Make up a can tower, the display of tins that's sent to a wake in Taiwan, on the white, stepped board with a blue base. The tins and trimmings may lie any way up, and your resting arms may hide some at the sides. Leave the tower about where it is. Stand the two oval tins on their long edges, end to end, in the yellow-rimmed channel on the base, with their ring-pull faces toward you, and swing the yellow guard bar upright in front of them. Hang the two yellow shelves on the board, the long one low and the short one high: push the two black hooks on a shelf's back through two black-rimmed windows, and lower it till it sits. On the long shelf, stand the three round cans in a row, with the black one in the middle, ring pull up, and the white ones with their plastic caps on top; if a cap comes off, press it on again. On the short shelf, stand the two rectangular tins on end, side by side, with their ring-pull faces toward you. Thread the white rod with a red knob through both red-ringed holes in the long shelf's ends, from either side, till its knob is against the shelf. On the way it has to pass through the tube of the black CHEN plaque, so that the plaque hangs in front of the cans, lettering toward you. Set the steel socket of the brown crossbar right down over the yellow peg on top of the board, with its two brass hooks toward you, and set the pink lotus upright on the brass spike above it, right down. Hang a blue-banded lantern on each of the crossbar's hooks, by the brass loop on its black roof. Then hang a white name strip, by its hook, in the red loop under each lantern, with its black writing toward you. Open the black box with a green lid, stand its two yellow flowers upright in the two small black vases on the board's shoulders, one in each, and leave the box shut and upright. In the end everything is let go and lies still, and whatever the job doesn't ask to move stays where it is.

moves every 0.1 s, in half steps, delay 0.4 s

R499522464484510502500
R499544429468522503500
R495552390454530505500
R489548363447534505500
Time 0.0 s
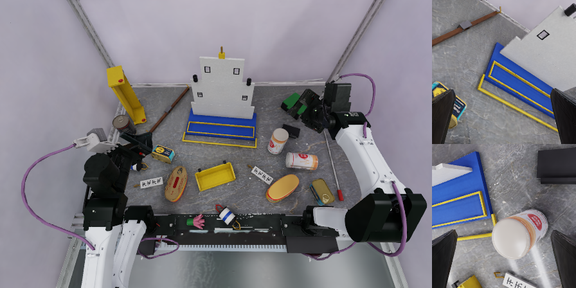C560 R572661372492568573584544468084 L430643341496515599582444511084

R484534340446538504500
R483530323441542504500
R479534313438544505500
R477536312437546504500
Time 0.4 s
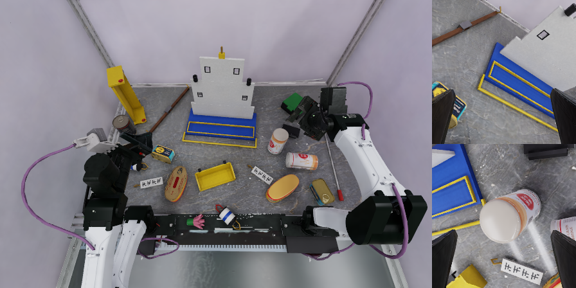C560 R571667363496578562580540456084 L430643341496515599582444511084

R471552329435542508500
R465562348438538512500
R472582397447534511500
R470592436455528513500
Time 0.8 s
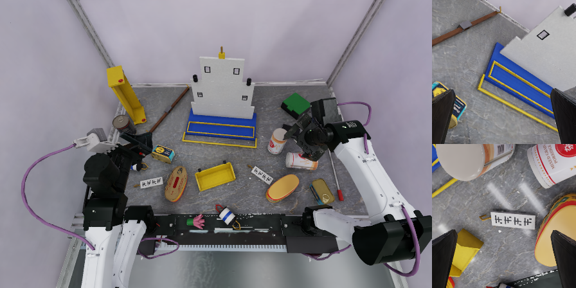C560 R565669340499591542571530436084 L430643341496515599582444511084

R483590470465524509500
R491588491474520508500
R500568496484510502500
R508550493492504499500
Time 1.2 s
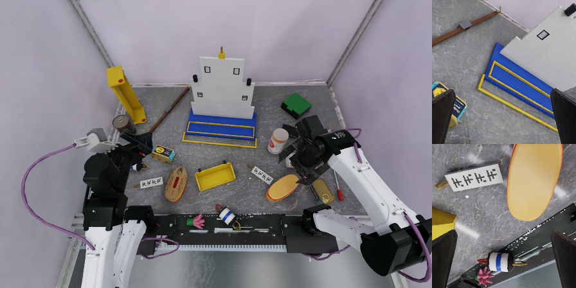C560 R560679321499599516559513421084 L430643341496515599582444511084

R507526494
R506512496
R505504498
R506502496
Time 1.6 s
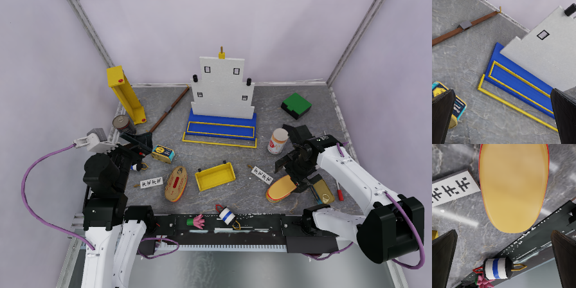C560 R559692317498600500553501415084 L430643341496515599582444511084

R507502494
R506502492
R506502492
R505502494
